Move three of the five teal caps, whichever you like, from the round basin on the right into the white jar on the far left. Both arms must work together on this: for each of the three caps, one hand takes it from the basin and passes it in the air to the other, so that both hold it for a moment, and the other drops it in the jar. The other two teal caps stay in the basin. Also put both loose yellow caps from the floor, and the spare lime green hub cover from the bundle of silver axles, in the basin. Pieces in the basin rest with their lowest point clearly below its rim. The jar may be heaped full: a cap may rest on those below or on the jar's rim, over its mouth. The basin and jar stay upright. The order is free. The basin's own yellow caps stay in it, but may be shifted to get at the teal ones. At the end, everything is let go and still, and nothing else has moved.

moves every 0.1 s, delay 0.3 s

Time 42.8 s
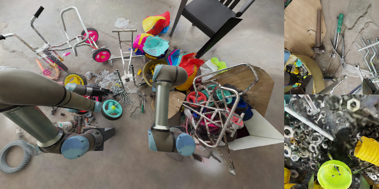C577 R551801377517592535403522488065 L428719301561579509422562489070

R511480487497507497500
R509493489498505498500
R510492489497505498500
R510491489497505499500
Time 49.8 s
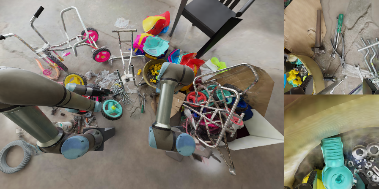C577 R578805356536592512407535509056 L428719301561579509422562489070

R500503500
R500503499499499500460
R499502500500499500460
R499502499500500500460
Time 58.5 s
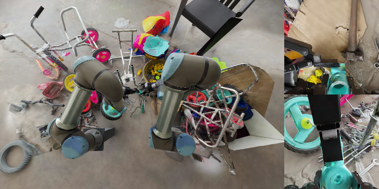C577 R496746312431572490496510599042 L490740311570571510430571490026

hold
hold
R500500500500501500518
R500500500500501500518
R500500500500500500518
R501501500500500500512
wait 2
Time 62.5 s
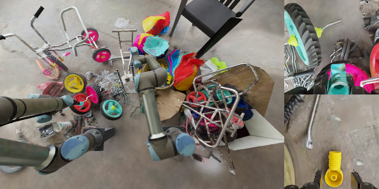C577 R487789399508599490407511534042 L345729277530595504406530486026

L432518467499500508490
L433521465499500508490
L433522464499500507490
L435525462498500507490
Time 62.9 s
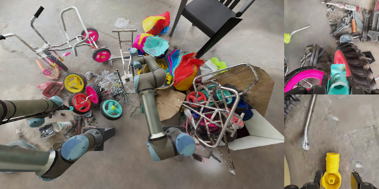C577 R487791398509599490407512534042 L320736265520598503403520486026

L435525462499500508490
L439526461499500508490
L439526462499500508490
L448523467499500506490
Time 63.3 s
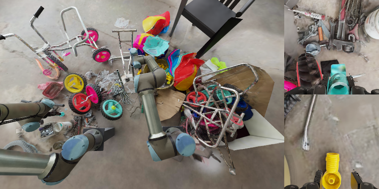C577 R487791398509599490407512534042 L296744252511599501402511486026

L456519472499500505490
L470513481499500503490
L478509486499500503490
L490504494
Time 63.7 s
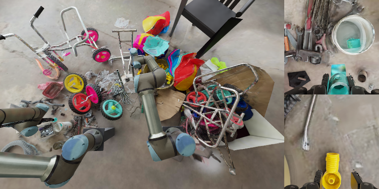C577 R487791398509599490407512534042 L277752240502600501401503485026

L496502497
hold
hold
hold
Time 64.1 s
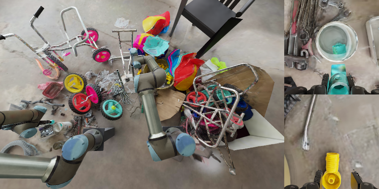C577 R487791399509599490407512534042 L272755236500600500401500485026

hold
R501505499 L501502495
R502511498500501499500 L502504489
R502516498 L503506485
R502517497500502499500 L503506486
R502517496 L503506486
R502517496500502499500 L503506485
R502519496500502498500 L504506484
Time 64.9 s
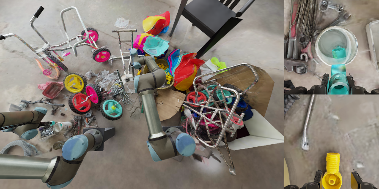C577 R487794398510599490407513535042 L272757232500600500401500485026

R502519496 L504506485
R502520495500501499500 L504507485
R503519495501501499500 L503507485
R503515497 L502505488
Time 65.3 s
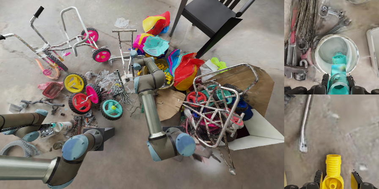C577 R488800398511599490408514538042 L273759227500600500401500485026

R502514497500502499500 L502507491
R502516496 L502511492
R502519496 L503514491
R503519495500501499500 L502514490
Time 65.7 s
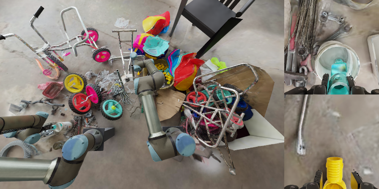C577 R488804397512599491409515539042 L274761223500600500401500486026

R502516497 L501511492
R503513497 L500512495
R501510498 L500512499
R502510497 L499514500
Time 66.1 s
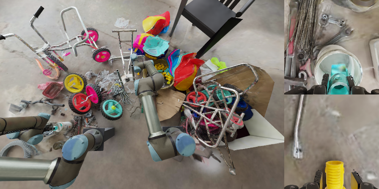C577 R489810396513599491410516540042 L275766219500600500401500485026

R502509497 L500512500
R502509497 L499511500
R502507498 L500510500
R502507499 L499509500
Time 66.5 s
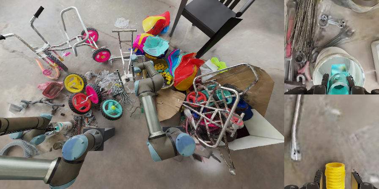C577 R489813396513599491410516540042 L275770219500600500401500485026

R502507498 L500508500
R502507499 L499507500
R502506498 L500505500
R502504499500500500460 L499505500
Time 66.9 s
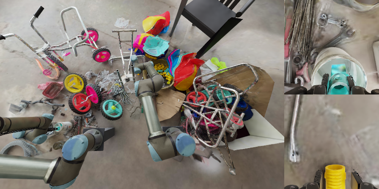C577 R489814396513599491410515540042 L275773219500600500401500485026

R502503498500500500460 L500504500
R502503498500500500460 L500505500
R502501500500500500473 L500504500
R502501500500500500473 L499504500
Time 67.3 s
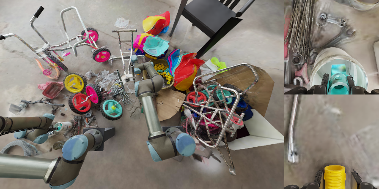C577 R489815395513599491410515540027 L275775219500600500401500485026

R502501500500500500473 L499504500
L499503500
L500503500
L499503500
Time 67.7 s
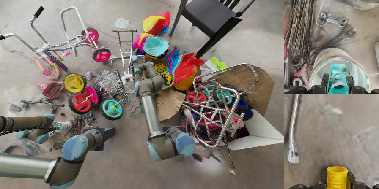C577 R489815395513599491410515540027 L275777219500600500401500485026

L500503500
L499503500
L500502500
L500503500
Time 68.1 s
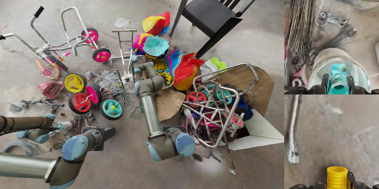C577 R489815395513599491410515540027 L275778219500600500401500485026

L500503500
L500503500
L499503500
L499502500
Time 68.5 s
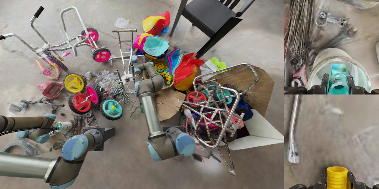C577 R489815395513599491410515540027 L275779219500600500401500485026

L499501500500500500516
L500500500500500500516
L500500500500500500516
L500500500500500500511
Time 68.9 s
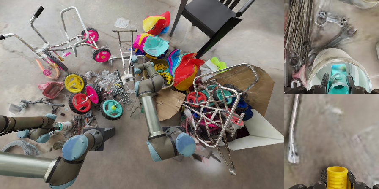C577 R489815395513599491410515540027 L275780219500600500401500486026

hold
hold
hold
hold
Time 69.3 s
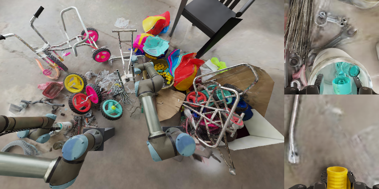C577 R489815395513599491410515540027 L275780219500600500401500486042

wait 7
R499489501 L500489500
R498478502 L500479500
R495456505499500502490 L501460502
R493444508499500504490 L503450504
R498429508499500505490 L511446512500500499500
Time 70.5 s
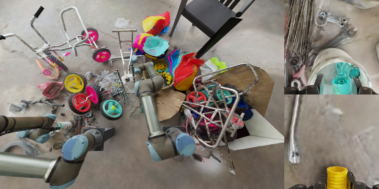C577 R489812395513599491410516540027 L275777219500600500401500486042

R505425509499501505490 L518451518501500498500
R515428505500501503490 L530460530501500496506
R521436502501500503490 L537466538501500495506
R533450491501501501490 L547472548501501494510
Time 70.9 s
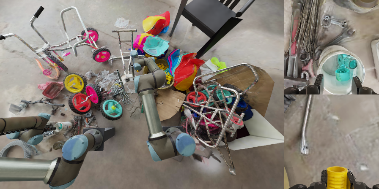C577 R489790398508599490409512540027 L279760222501600500401501485042

R540458485501503501490 L550473550501501493505
R551472472500510500490 L554474551501500493509
R558479465500514500490 L554474551501500493505
R564489458500517499490 L556474550501500493509
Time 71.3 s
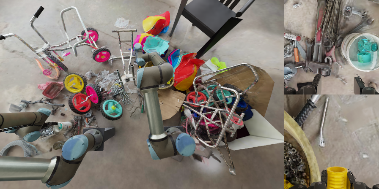C577 R499770395506599490410510542027 L294748237508600501401509486051

R563495455500515499490 L556474550501500493505
R564501454499515498490 L558475548501500492510
R564502455499515499490 L559477547501500492506
R561510457499516498490 L561478545502500492509
